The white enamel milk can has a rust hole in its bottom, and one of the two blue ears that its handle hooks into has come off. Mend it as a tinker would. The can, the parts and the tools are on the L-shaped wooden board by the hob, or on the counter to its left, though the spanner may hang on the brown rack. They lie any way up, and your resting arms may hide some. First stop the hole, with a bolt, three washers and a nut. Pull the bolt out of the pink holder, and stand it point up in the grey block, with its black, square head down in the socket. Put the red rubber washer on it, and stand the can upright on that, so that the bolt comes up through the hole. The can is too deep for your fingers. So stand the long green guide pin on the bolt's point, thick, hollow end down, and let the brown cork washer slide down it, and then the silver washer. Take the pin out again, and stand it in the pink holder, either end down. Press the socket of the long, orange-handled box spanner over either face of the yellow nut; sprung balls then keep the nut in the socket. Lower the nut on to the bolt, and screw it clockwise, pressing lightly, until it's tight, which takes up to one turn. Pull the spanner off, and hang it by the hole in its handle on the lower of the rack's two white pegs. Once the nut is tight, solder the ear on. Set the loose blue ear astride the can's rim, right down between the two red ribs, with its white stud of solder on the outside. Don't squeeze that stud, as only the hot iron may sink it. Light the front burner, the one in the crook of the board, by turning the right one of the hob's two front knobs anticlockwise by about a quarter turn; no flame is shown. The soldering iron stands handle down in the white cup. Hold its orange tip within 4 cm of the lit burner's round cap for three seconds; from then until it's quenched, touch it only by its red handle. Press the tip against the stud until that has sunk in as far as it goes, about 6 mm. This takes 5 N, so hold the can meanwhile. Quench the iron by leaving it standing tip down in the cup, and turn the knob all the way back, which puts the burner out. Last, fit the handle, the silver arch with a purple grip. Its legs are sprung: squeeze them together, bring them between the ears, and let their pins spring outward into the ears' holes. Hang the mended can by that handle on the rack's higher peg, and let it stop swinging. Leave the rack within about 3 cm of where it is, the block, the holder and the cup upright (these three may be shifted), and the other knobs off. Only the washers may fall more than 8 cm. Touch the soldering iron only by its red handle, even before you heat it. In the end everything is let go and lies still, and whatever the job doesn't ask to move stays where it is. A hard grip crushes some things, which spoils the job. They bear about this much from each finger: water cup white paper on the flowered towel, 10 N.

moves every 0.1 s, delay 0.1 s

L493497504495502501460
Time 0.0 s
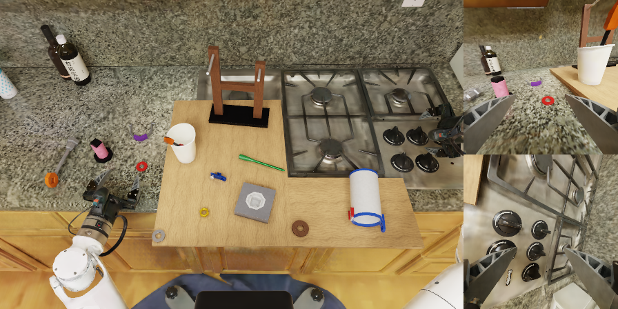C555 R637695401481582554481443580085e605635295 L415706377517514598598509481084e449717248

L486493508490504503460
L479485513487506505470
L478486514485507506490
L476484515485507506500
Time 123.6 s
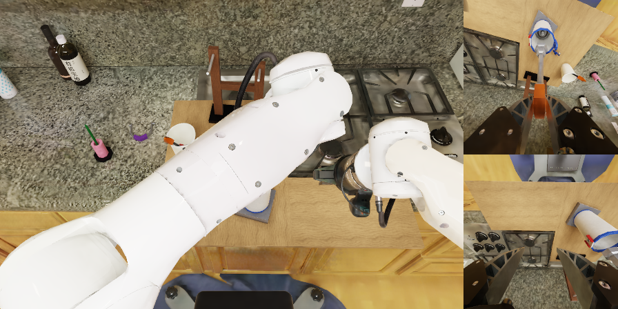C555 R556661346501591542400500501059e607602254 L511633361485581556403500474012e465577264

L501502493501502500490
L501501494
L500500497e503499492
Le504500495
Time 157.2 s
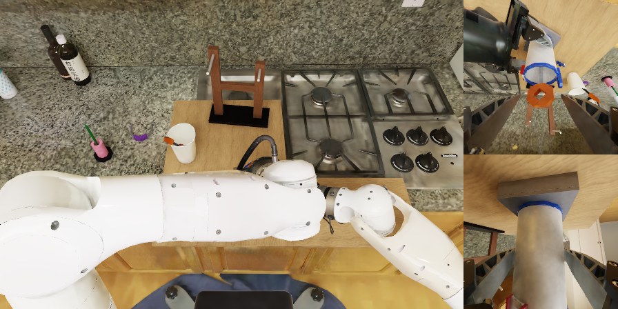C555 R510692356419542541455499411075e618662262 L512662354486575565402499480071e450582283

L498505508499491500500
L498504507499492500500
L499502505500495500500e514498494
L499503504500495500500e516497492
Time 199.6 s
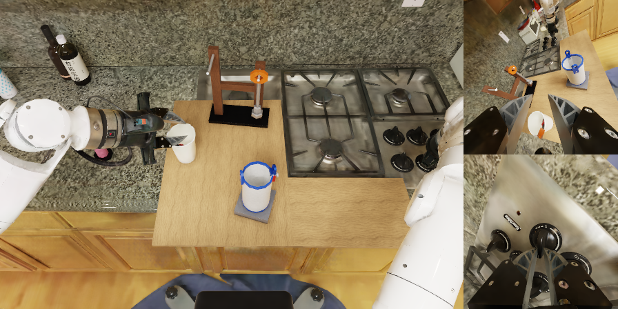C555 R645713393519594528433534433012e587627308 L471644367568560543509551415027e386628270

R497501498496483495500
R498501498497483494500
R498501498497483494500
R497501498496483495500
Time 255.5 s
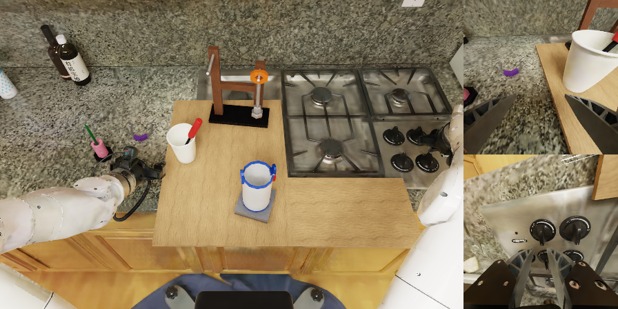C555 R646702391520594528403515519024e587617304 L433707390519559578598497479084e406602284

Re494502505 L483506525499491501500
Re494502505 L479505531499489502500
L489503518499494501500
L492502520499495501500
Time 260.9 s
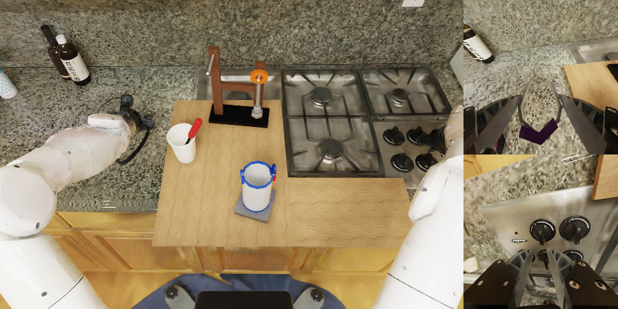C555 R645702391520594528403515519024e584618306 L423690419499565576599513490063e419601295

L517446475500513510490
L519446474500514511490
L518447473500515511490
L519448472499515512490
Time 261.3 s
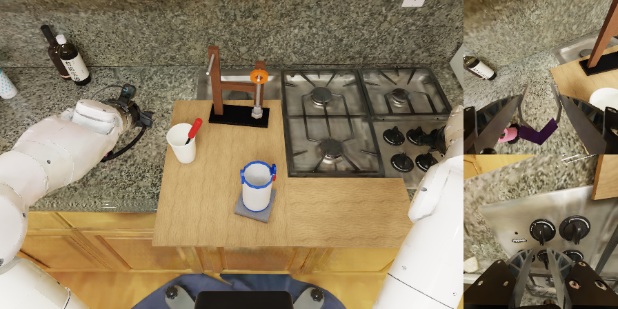C555 R645702391520594528403515519024e584618306 L431670407505567574591527469063e421589280

L519453473499515512490
L521457476500516512490
L519467477500516512490
L520472479500516512490
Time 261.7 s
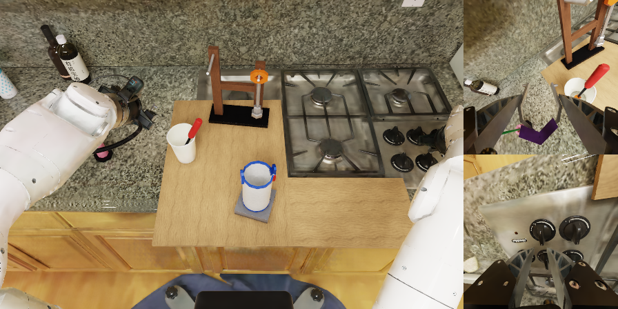C555 R645702391520594528403515519024e584618306 L439654396510570571575541449063e425583268

L521482480499515512490
L522487483499515512490
L524492484499516512490
L523494485499516511490
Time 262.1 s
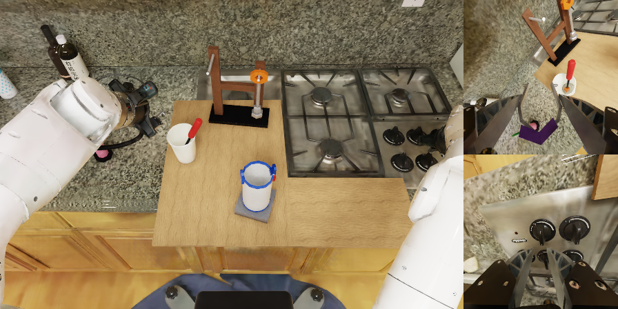C555 R645702391520594528403515519024e584618306 L448650388513574566554551433063e429580262

L524496484499517511490
L524496485499517512490
L524497485499516512490
L524496485499516512490
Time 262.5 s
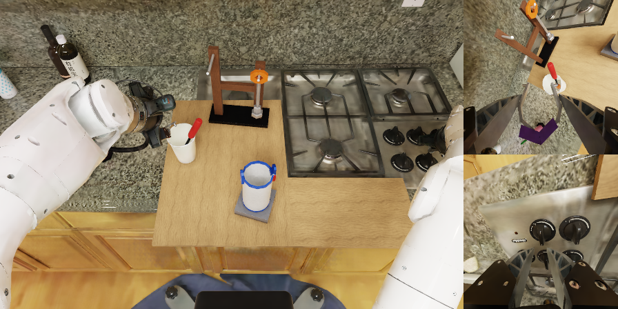C555 R645702391520594528403515519024e584618306 L457650381516578561527556422063e433578259

L524497484499516512490
L524496485499516512490
L524497484499517512490
L524496485499517512490
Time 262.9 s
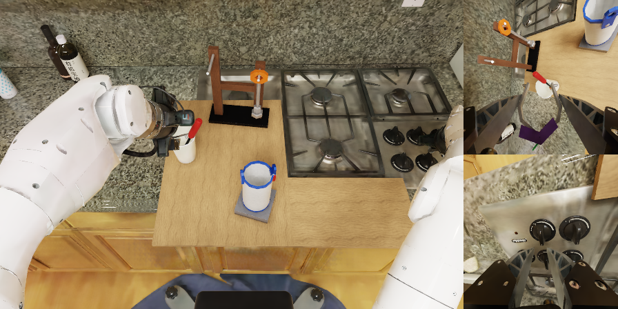C555 R645702391520594528403515519024e584618306 L466650374516582555498556417063e438577257

L524496485499516512490
L524496485499516512490
L524496485499516511490
L524496485499516511490
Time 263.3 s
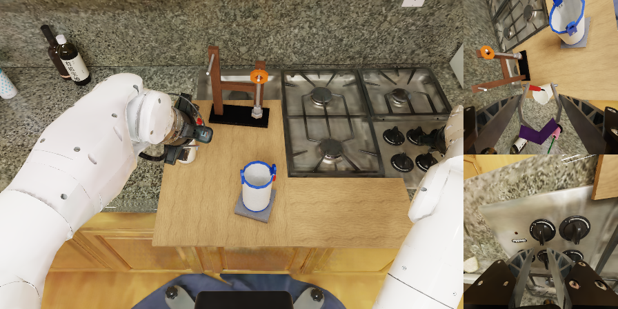C555 R645702391520594528403515519024e584618306 L475651367513586549469550419063e442576256

L525496486500517512490
L525497488500517512490
L525499490499516512490
L525500491499516512490
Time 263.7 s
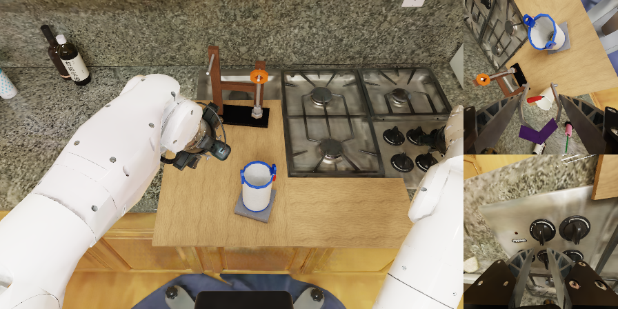C555 R645702391520594528403515519024e584618306 L484651361509589544443541429063e448575255

L526503493499517512490
L526504495499517512490
L526506497498516512490
L526506499498516512490e515502516
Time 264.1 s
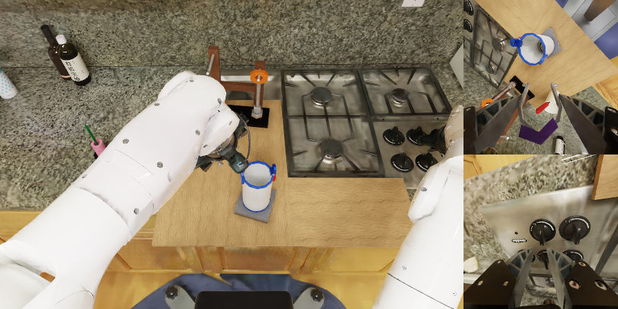C555 R645702391520594528403515519024e584618306 L494653358503591541422528444063e454575259

L526506500499517511490e515503516
L527505499499516510490
L517502500499510507490
L515500501499509506490
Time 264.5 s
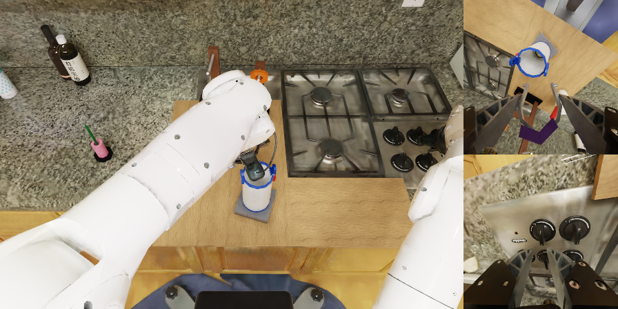C555 R645702391520594528403515519024e584618306 L503655358498592538409514461063e460576264

L515498501499509507490
L517499500499509506490
L512499501500507504490
L509498502500505503490
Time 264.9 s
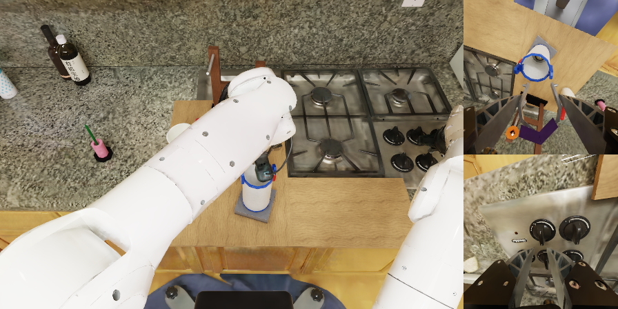C555 R645702391520594528403515519024e584618306 L507655358495593537405506471063e464577267

L510498501500505504490
L510498501500506504490
L510498501500506503490
L509497501500505503490
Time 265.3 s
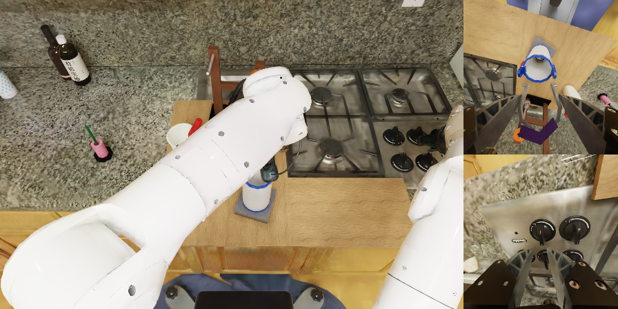C555 R645702391520594528403515519024e584618306 L510655358492592538402501478063e467578268

L508498501500504503490
L506499501e498501507
L503499500e495500506
L503498500
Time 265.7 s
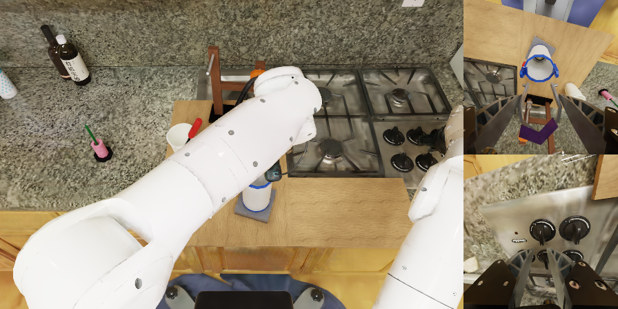C555 R645702391520594528403515519024e584618306 L511655358491592538402498481063e467579270

L502498500
L502498501
L502498501
hold
hold
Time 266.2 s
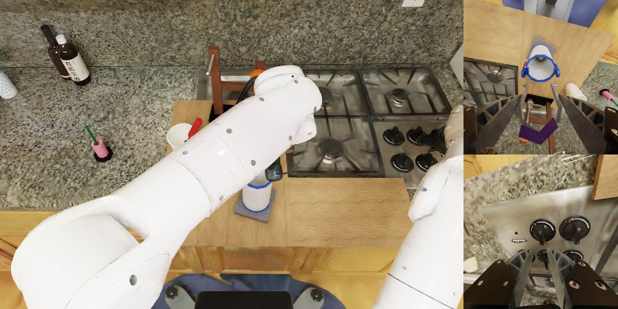C555 R645702391520594528403515519024e584618306 L512655358491592538402498481063e467579271

hold
L499508500498499500490
L499516501496498500490
L499514501497499500490
L498510501498499500490
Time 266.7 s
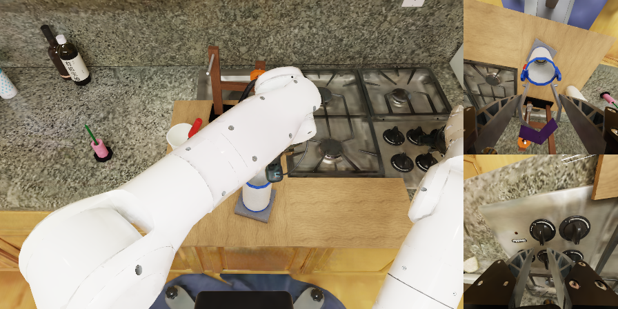C555 R645702391520594528403515519024e584618306 L512659358491593534402498480063e467579273

L498510501
L498509501
L499508500e495501506
L499508500e494501506
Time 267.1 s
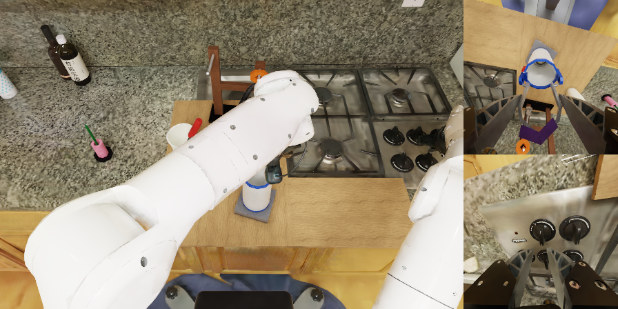C555 R645702391520594528403515519024e584618306 L512661359490593534402498479063e467580274

L500508498
L500507499
L500508499
L499508499
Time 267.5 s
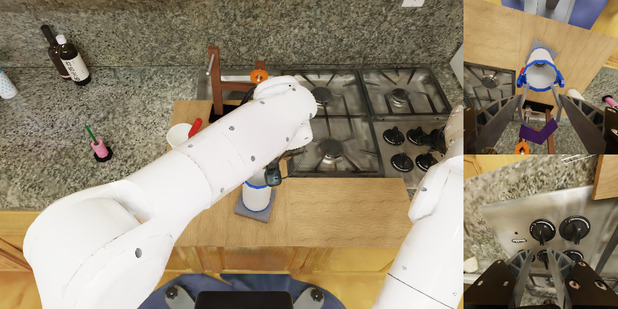C555 R645702391520594528403515519024e584618306 L512664359491594534402498480063e466580276

L499505500
L499502500
hold
hold
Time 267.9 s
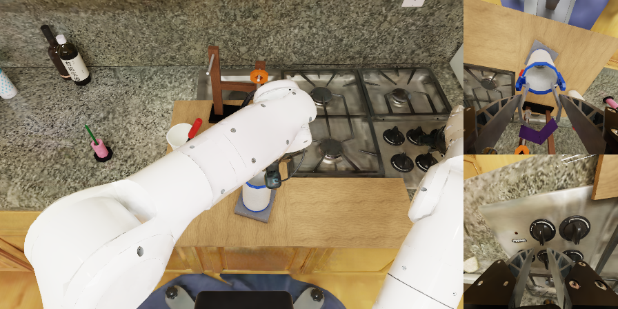C555 R645702391520594528403515519024e584618306 L512666358491594533402498480063e466580276

hold
L498500500
L498499499499501500490
L499499499499501500514
L499499500499500500507
L500500501500500500505
L500500500500500500495
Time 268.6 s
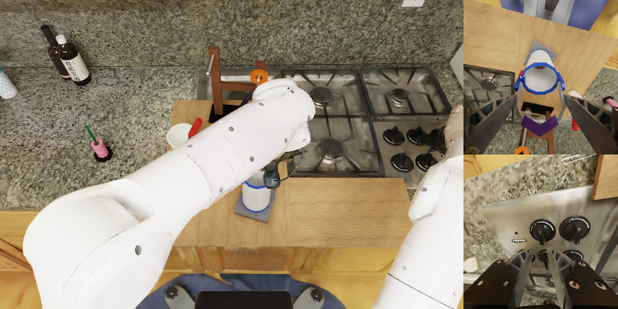C555 R645702391520594528403515519024e584618306 L512665358491594533402497481074e466580276

hold
hold
L500500500500500500506
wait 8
L500494500
L500488500
L500483501
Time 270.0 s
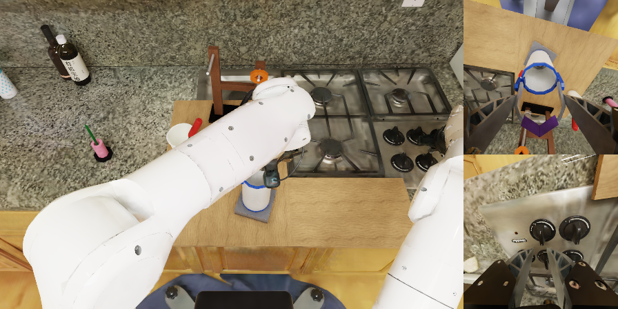C555 R645702391520594528403515519024e584618306 L511664358491594532402497480074e466580276

L501480502
L501476506501501499500
L500473511502502499500
L499480524504504499500
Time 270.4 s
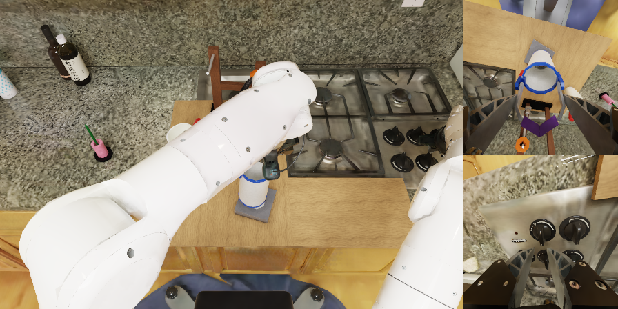C555 R645702391520594528403515519024e584618306 L511655360491594533402497482073e465580276

L496490533506506500500
L495496528505505500500
L493495528504505499500
L493494533505506499500
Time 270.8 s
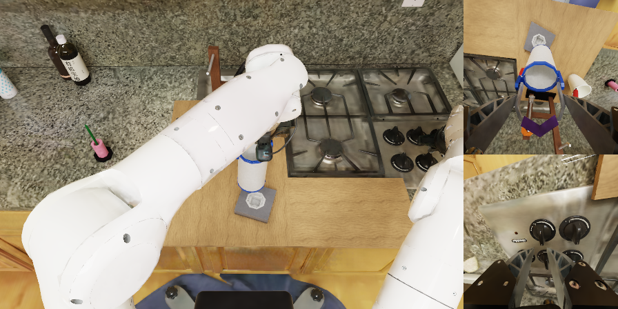C555 R645702391520594528403515519024e584618306 L509653371494591540400498491073e464581280

L492495528504504500500
L492496527504504500500
L490496533505505499500
L489497528504503499500e486507516
